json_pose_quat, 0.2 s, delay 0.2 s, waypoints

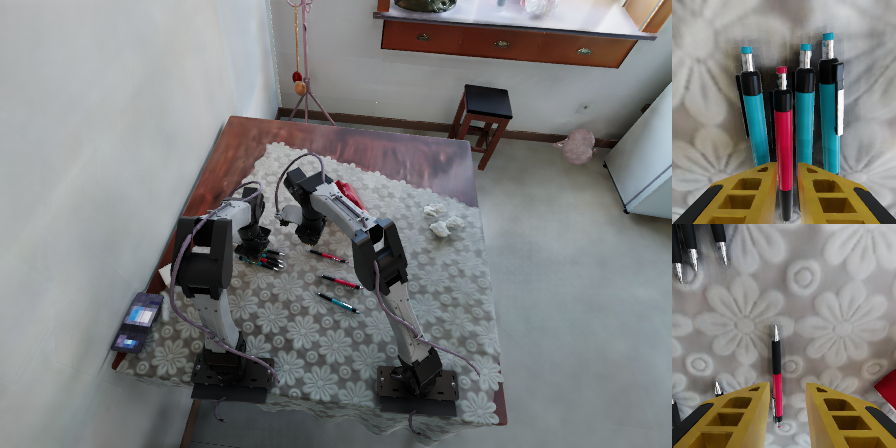R 373 67 84, 7 5 -100, 96 -26 5, 21. L 330 228 28, 4 -1 -100, 95 -31 4, 11. Camera -190 -15 968, 57 1 -82, 6 -100 3
{"right": {"position": [0.373, 0.067, 0.084], "rotation": [0.000, 0.794, 0.607, 0.044], "gripper": 0.021}, "left": {"position": [0.330, 0.228, 0.028], "rotation": [0.015, 0.808, 0.589, 0.013], "gripper": 0.011}}

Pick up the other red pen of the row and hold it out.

{"right": {"position": [0.373, 0.067, 0.085], "rotation": [-0.002, 0.795, 0.606, 0.038], "gripper": 0.023}, "left": {"position": [0.327, 0.227, 0.021], "rotation": [0.014, 0.808, 0.589, 0.012], "gripper": 0.010}}
